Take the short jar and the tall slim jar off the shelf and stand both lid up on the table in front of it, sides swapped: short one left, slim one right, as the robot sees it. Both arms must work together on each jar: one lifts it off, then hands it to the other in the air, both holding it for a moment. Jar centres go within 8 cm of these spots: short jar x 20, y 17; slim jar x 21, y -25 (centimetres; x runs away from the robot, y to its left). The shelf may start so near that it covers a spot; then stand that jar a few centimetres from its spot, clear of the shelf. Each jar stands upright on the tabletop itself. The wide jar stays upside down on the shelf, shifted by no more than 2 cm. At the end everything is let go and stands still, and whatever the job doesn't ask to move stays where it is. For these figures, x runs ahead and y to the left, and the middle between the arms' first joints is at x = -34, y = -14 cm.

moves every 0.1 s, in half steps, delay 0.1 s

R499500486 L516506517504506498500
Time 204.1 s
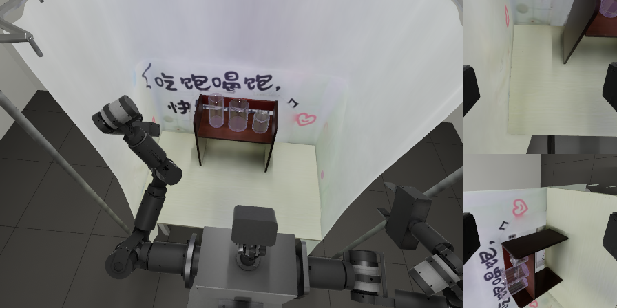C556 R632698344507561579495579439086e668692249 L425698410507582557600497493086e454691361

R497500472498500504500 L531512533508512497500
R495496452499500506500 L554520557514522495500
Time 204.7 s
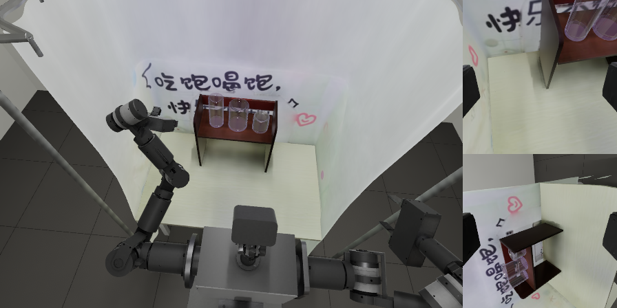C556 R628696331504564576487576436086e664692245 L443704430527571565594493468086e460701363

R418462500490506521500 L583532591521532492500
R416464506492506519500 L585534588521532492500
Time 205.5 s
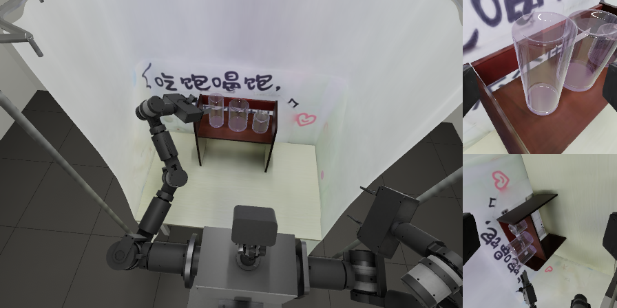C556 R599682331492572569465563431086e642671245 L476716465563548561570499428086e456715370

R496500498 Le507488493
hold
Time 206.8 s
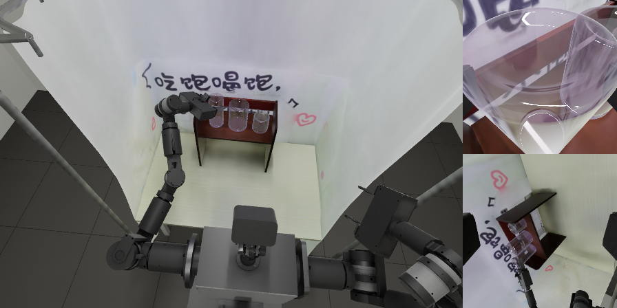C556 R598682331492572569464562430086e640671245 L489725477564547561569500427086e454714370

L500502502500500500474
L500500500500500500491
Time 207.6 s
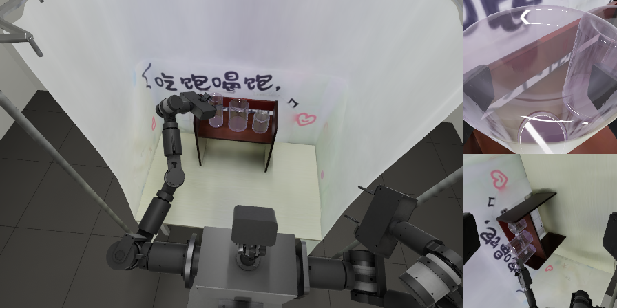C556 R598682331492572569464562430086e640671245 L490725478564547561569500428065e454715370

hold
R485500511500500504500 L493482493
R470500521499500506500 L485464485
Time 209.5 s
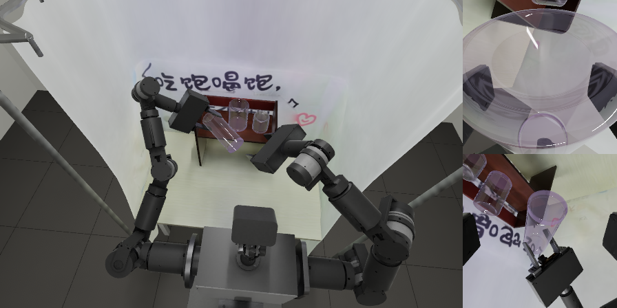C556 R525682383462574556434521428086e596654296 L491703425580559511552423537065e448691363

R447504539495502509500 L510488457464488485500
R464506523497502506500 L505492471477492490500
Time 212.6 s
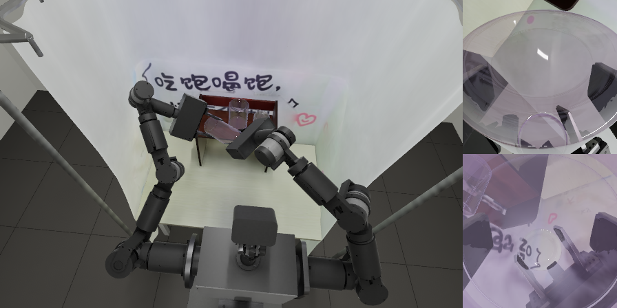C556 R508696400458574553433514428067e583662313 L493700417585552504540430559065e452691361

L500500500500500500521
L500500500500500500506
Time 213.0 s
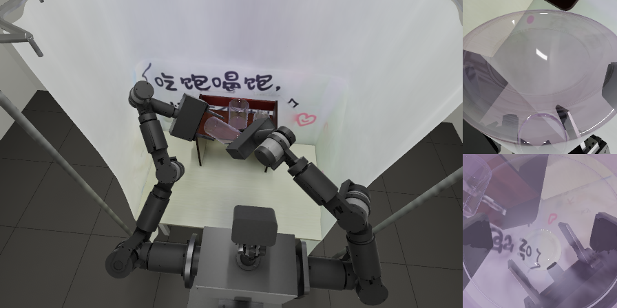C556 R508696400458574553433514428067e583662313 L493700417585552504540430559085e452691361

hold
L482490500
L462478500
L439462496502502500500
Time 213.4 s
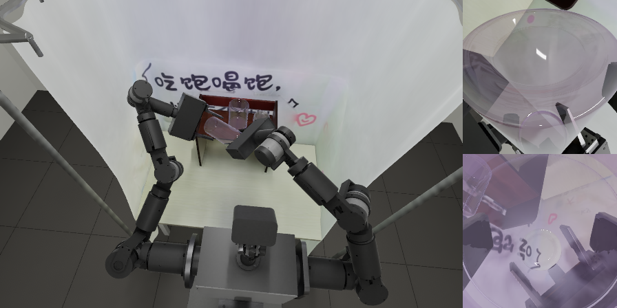C556 R508696400458574553433514428067e583662313 L491699417585552504540430559085e450690361

L421454493502502502500
R508516499501492490490 L453496474508516523500
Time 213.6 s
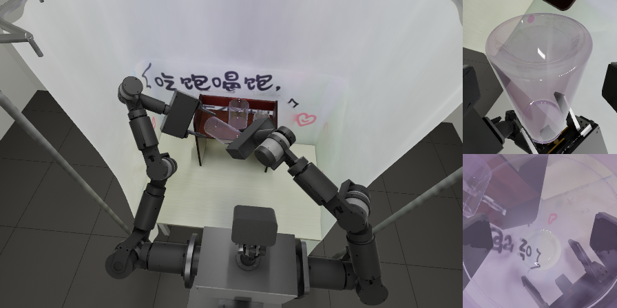C556 R508696400458574553433514428067e583662313 L483694416585552503541430558085e444687362

R516532500500484482490 L493540452514532545500
R528554503499474470490 L509556447515536551500
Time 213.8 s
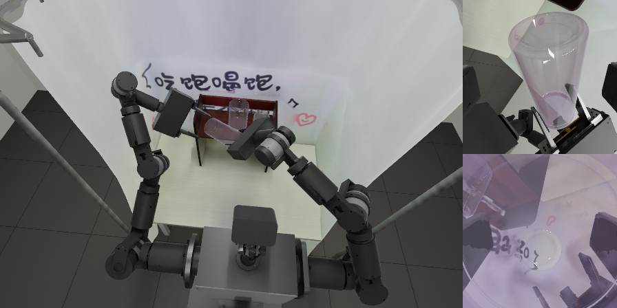C556 R509698400460575552437518425067e583662314 L480695412578562499554433551085e439685362

R538574502500466460490 L513558449517536551500
R542584502500462454490 L513556451514534547500
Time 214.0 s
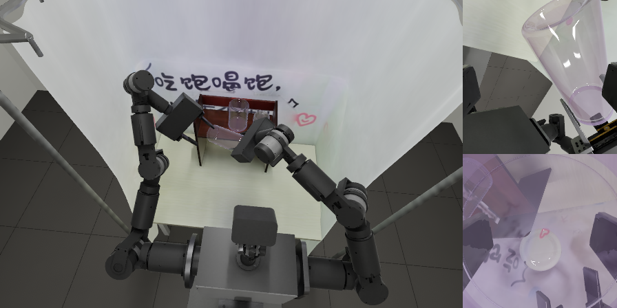C556 R512704401464580547449526418067e583664317 L481702406564576493572443538085e442684361

R545586504501460452490 L514552453514530545500
R545588504499460452490 L509538467511522533500
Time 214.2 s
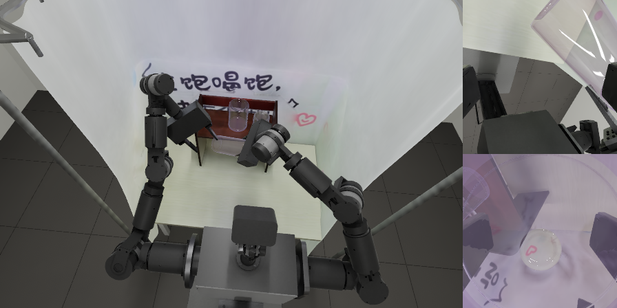C556 R517714401473586543468534412067e582666321 L482708401548587490586455525085e447685359

R545586504499460452490e489524531 L506524479506514522500
R545588506501460452490 L503512490503506510500
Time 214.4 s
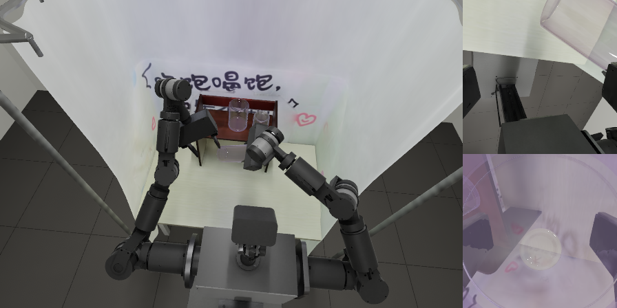C556 R522723401483590539489538408067e581668324 L483712398538592491592464517085e453686357

R545588506501458452490 L502502498
R548592520499460452490
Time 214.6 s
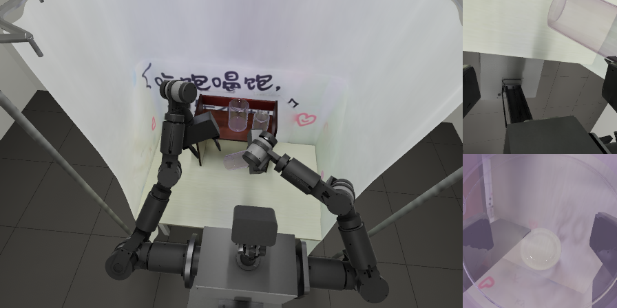C556 R527733402494592538511539408067e581671329 L484713397535593491593467515085e455686356

R551598533500462454490
R548602544500464460490e503554558
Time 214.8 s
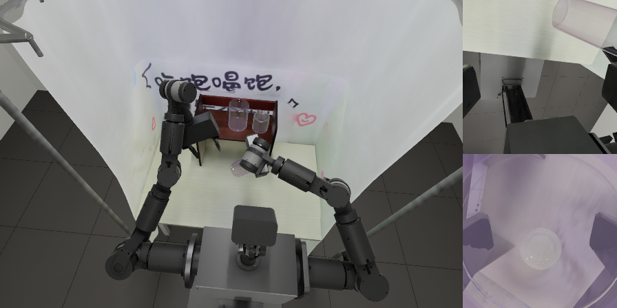C556 R533743405505592538532535412067e582676335 L484713397535593491593467515085e454686356

R545598550501468464490
R545598552501470464490
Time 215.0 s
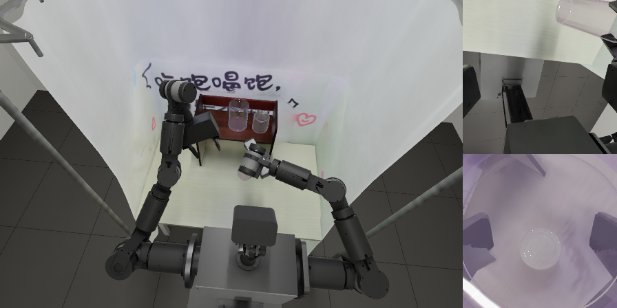C556 R538754410514591540548529417067e583682342 L484713397535593491593467515085e454686356

R545600554501470464490
R545598554501470466490
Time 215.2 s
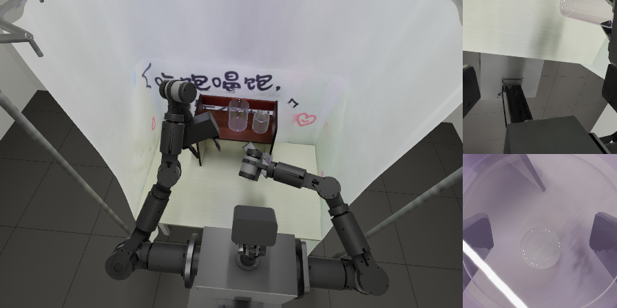C556 R543764416522588542561522424067e583691348 L484713397535593491593467515085e454686356

R545598552499472466504
R543594550499474468500
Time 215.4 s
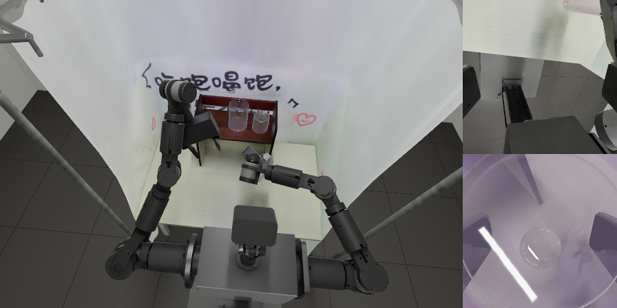C556 R548775422528584545572513432067e584700353 L484713397535593491593467515085e454686356

R539592547499476470490
R525576530500486484490
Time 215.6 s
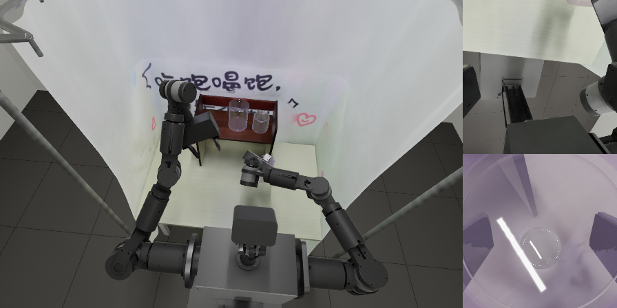C556 R553785428533581548579503439067e584709357 L484713397535593491593467515085e454686356

R513560515500496496504e494524501
R507540507e490508497
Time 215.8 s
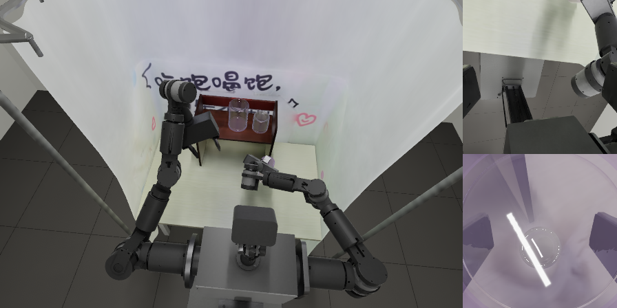C556 R555793430535579550582500443067e584716358 L484713397535593491593467515085e454686356

R502524502500500500490
R500512500500500500504
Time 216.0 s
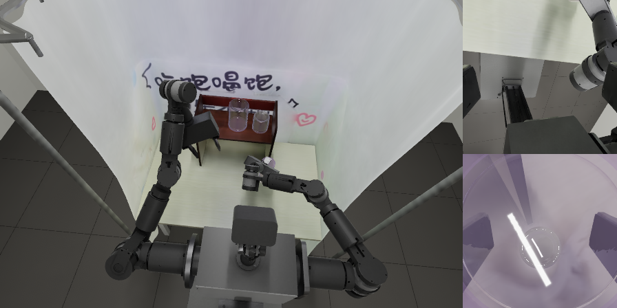C556 R556796431535579550582500443067e583716358 L484713397535593491593467515085e454686356

hold
R500500500500500500519
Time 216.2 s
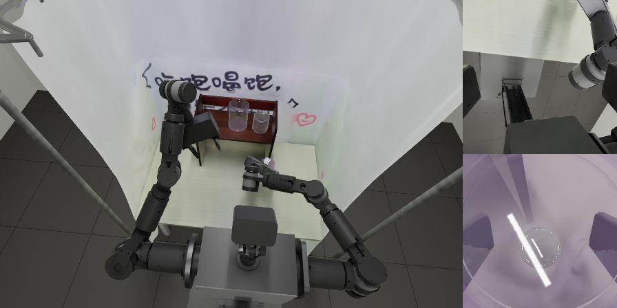C556 R555797431535579550582500443067e583717358 L484713397535593491593467515085e454686356

R500500500500500500520
R500500500500500500506
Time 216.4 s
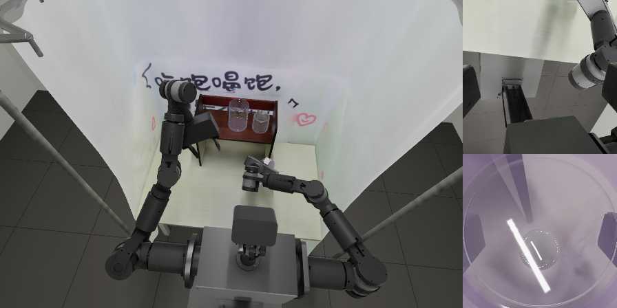C556 R555797431535579550582500443082e583717358 L484713397535593491593467515085e454686356

hold
hold
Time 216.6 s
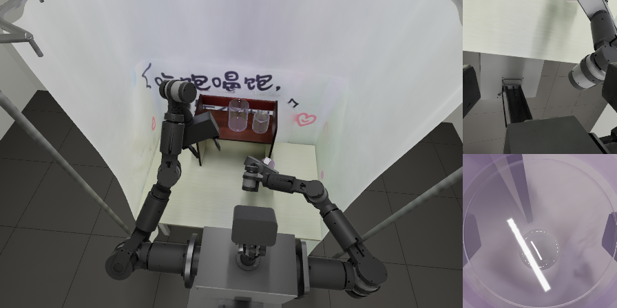C556 R555797431535579550582500443085e583717358 L484713397535593491593467515085e454686356

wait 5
R498480496
R493460493
R491434491
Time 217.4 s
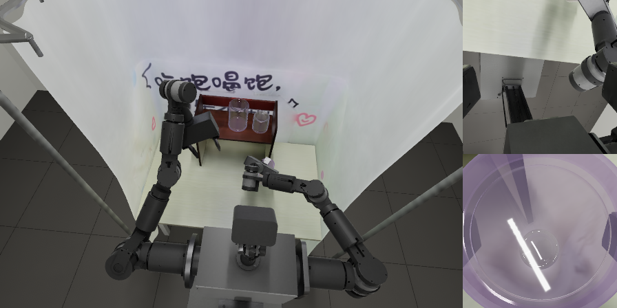C556 R555794430535579550582500443085e583715358 L484713397535593491593467515085e454686356

R491418487
R484412496514496495500
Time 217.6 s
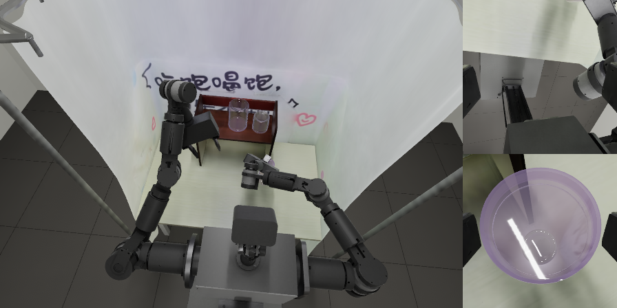C556 R554787429535579550582500443085e584712358 L484713397535593491593467515085e454686356

R478412504525490490500
R473418515537484482500
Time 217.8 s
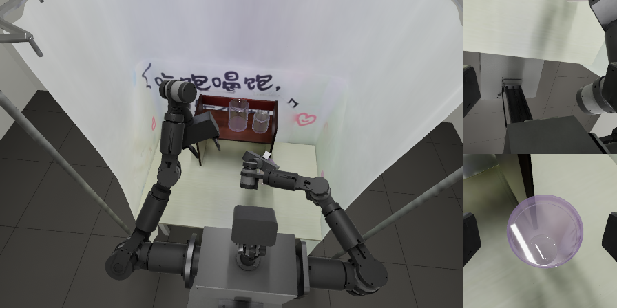C556 R552777429536575556583501445085e584709357 L484713397535593491593467515085e454686356

R470422525548480477500
R471432529546480478500
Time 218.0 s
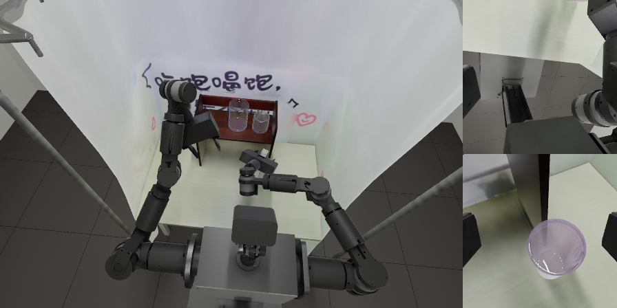C556 R549767431536562570587504451085e584709357 L484713397535593491593467515085e454686356

R473438529542482480500
R474438539540484482500
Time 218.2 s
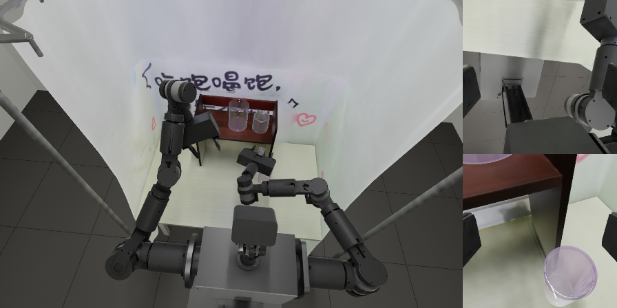C556 R546760434535546582591504459085e584713358 L484713397535593491593467515085e454686356

R472434547540484482500
R471432555539484482500
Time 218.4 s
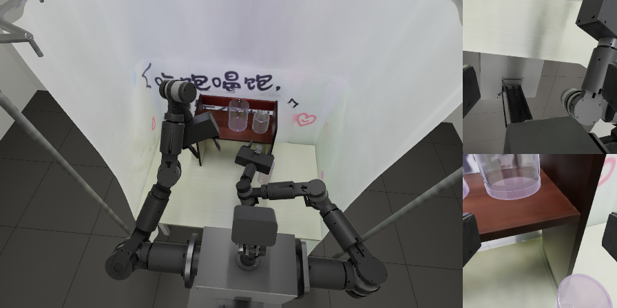C556 R543753439531530590594504466085e584717359 L484713397535593491593467515085e454686356

R470432561539484482500
R478450546529488487500
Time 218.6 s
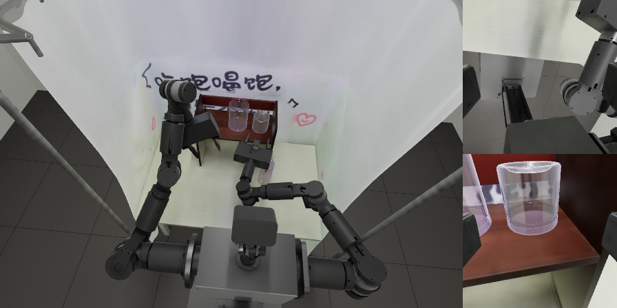C556 R539745445527514595596503473085e584721359 L484713397535593491593467515085e454686356

R485470530517494490500
R491484515508498495500
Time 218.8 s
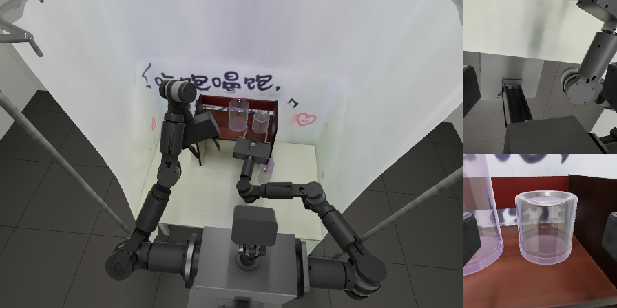C556 R537740449523504597597501477085e584723359 L484713397535593491593467515085e454686356

R498498504
Re498488498
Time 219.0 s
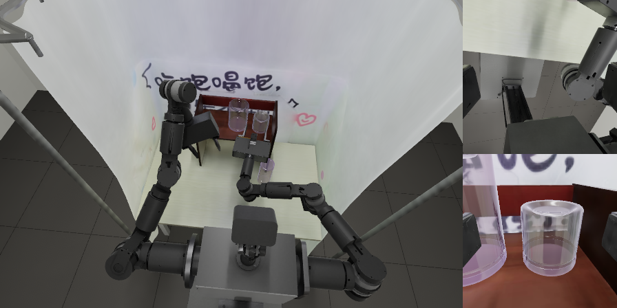C556 R537739451522501598598500478085e584726360 L484713397535593491593467515085e454686356

Re496484498
Re496482498
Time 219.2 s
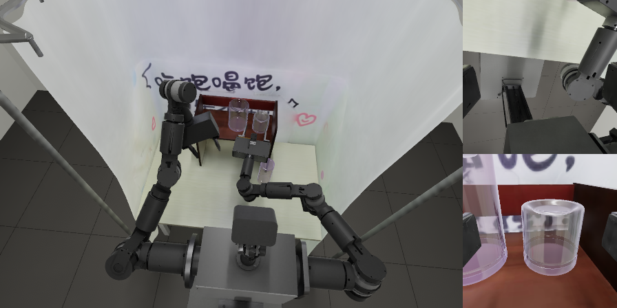C556 R536739451522502598598500478085e584726360 L484713397535593491593467515085e454686356

Re496482498
R509504515
R515510531
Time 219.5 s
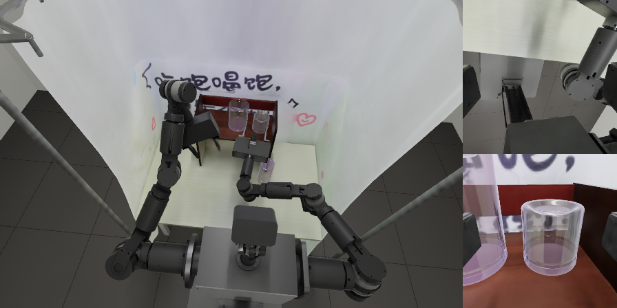C556 R537739451522502597597500478085e584726360 L484713397535593491593467515085e454686356

R520514542
R527516548e498476496
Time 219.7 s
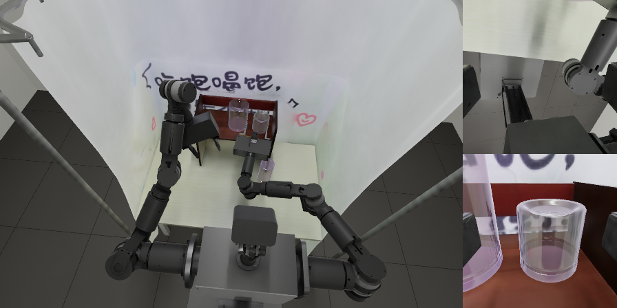C556 R538740455523501597597500477085e584726360 L484713397535593491593467515085e454686356

R524514546498502500500e489472495
R520506544
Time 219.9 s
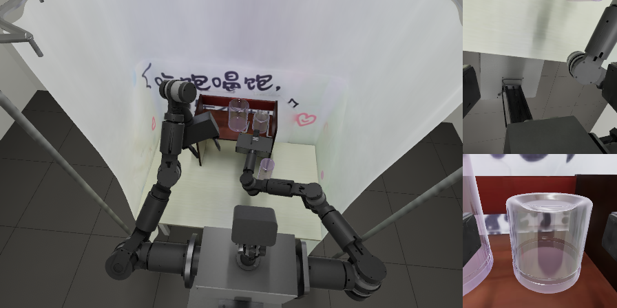C556 R542743460523502597597500477085e584725359 L484713397535593491593467515085e454686356

R511504533
R506504526
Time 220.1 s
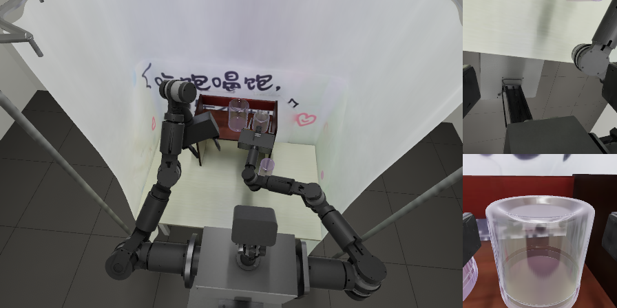C556 R544743465524502597597500476085e583724359 L484713397535593491593467515085e454686356

R501502512500500500482
R500502502500502500482
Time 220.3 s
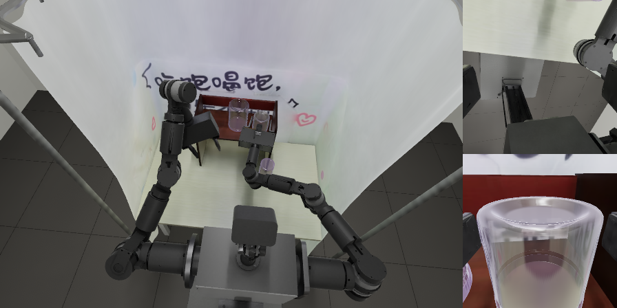C556 R544743467523502597597500477079e583726359 L484713397535593491593467515085e454686356

R500500500500500500494
hold
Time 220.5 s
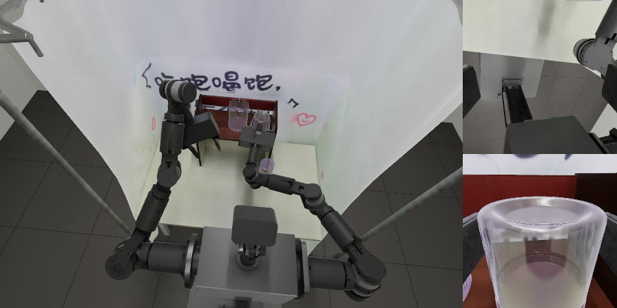C556 R544743467523502597597500477072e584726359 L484713397535593491593467515085e454686356

hold
R500500500500500500495
R500500500500500500506
hold
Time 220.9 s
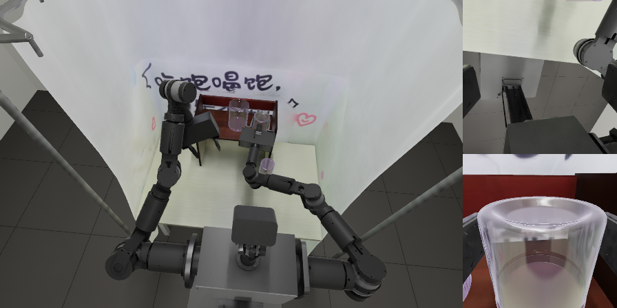C556 R544743467523502597597500477072e584726359 L484713397535593491593467515085e454686356

hold
hold
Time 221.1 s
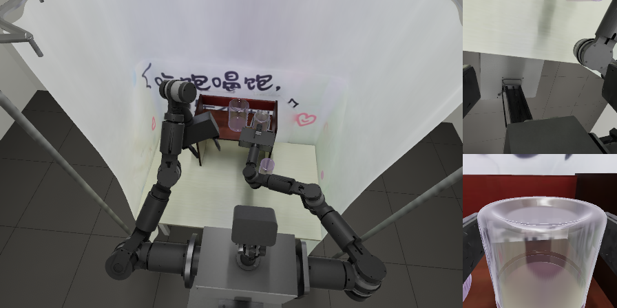C556 R544743467523502597597500477072e584726359 L484713397535593491593467515085e454686356

R500480498502502500500
R499458494504502500500
R502434480516504498500
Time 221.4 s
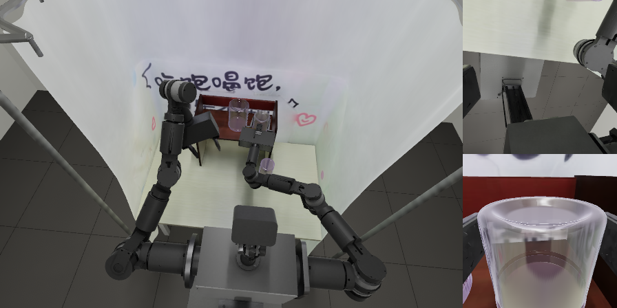C556 R544741467524502597597499476072e584726359 L484713397535593491593467515085e454686356

R503418466524508500500e495466494
R491460449519504528500e496476496
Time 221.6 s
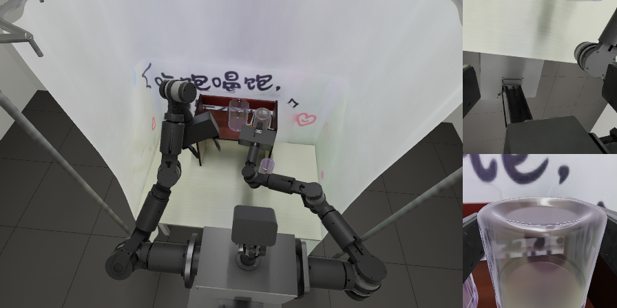C556 R545733464525495597597501475072e584723359 L484713397535593491593467515085e454686356

R480504438511500555500
R478522438508498562500
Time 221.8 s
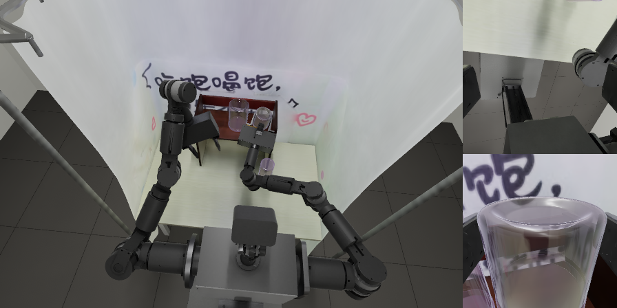C556 R543730458527492596595518474072e584722359 L484713397535593491593467515085e454686356

R478526438508496564500e500500500
R476528438506496564500e498492498
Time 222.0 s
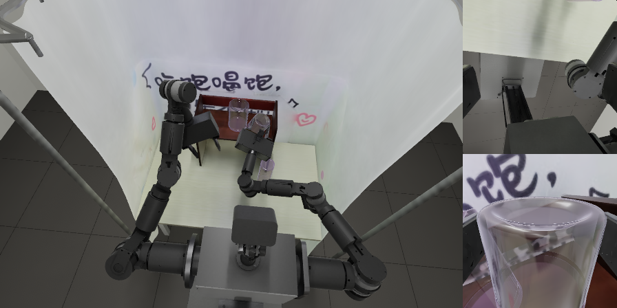C556 R541733451527496596588541477072e584723359 L484713397535593491593467515085e454686356

R476526440506496562500
R478528440506496564500
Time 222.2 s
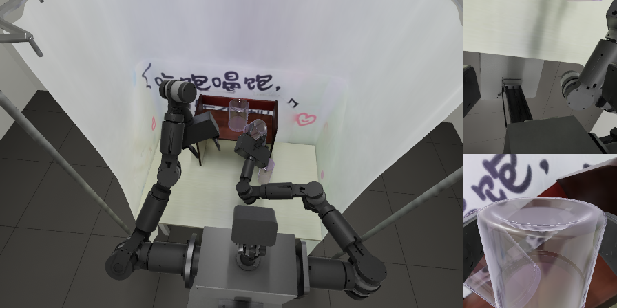C556 R538736444526501597576562480072e584723359 L484713397535593491593467515085e454686356

R478530438506496564500e498504500
R477528450506496564500e496496498
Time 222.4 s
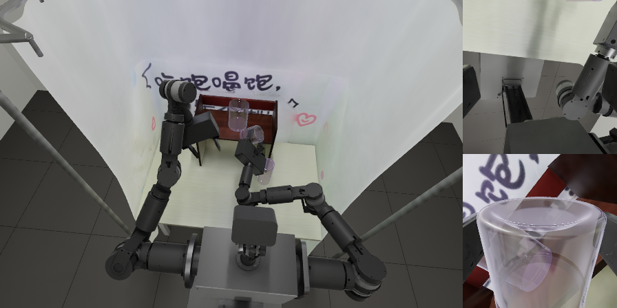C556 R535739437523505597557580483072e584725360 L484713397535593491593467515085e454686356

R477526464508496562500
R474526482508496562500
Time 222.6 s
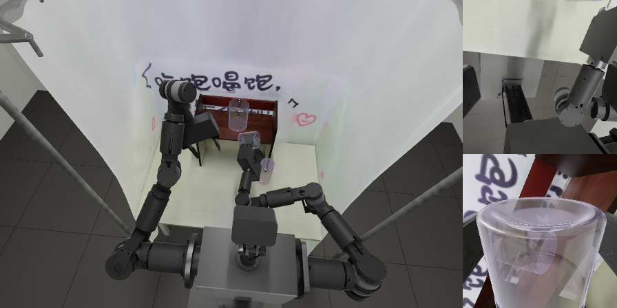C556 R533742432520507598536592486072e584726359 L484713397535593491593467515085e454686356

R474528496506496564500e500508500
R472528501506496564500e500498500
